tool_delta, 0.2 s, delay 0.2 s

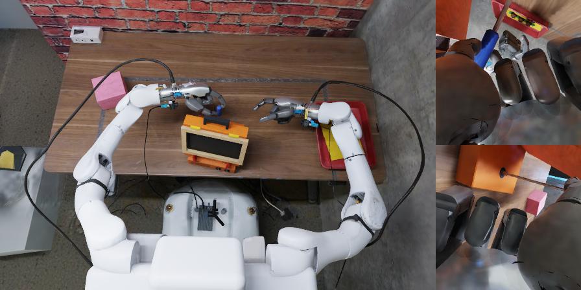R 174 1084 479, -90 25 -36, 12 -65 -75, 82, tips -31 -110 250, -30 -208 251, -3 -137 150, 18 -140 143, 34 -152 127. L 14 1041 481, 68 46 -57, 65 0 76, 14, tips -42 154 234, -42 176 235, -19 146 142, 0 150 132, 19 159 122. Camera 1306, 1 95 32, 100 -1 0

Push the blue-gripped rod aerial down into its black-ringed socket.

R500500500500500500503t500499500i500501500 L503501502500500500486t500500500i500500500
